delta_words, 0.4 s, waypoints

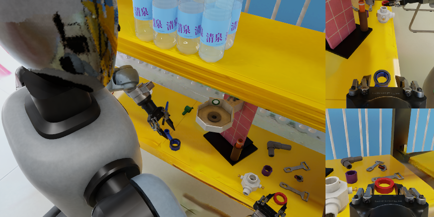R 421 877 403, 73 31 61, 65 -1 -76, 44. L 32 846 683, 59 70 -40, -55 -1 -84, 56. Camera 924, 0 71 70, 100 0 0

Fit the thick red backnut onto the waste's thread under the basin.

R left 1 up 8 near 1 tipaway 0 close 10 L right 0 tipaway 0
